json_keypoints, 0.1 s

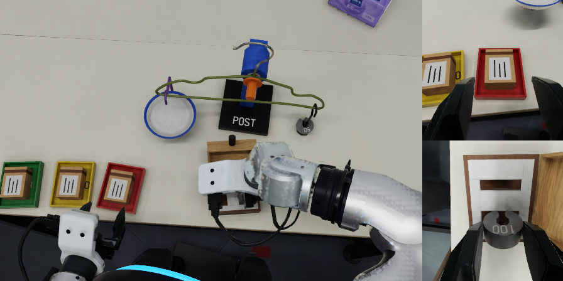R 247 -23 50, -3 12 -99, 94 33 1, 34. L 144 193 77, 86 10 -49, 11 -99 0, 53. Camera 82 -9 712, 34 10 -94, 27 -96 0
{"right": {"points": [251.4, -37.3, 168.8, 221.9, -31.8, 49.5, 272.6, -14.1, 49.9]}, "left": {"points": [39.8, 181.3, 136.4, 147.7, 157.2, 77.2, 139.4, 229.6, 77.3]}}

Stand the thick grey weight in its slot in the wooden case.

{"right": {"points": [250.4, -39.9, 165.8, 225.6, -32.5, 46.6, 266.6, -18.3, 46.9]}, "left": {"points": [40.0, 181.3, 136.7, 147.9, 157.1, 77.5, 139.4, 229.6, 77.4]}}
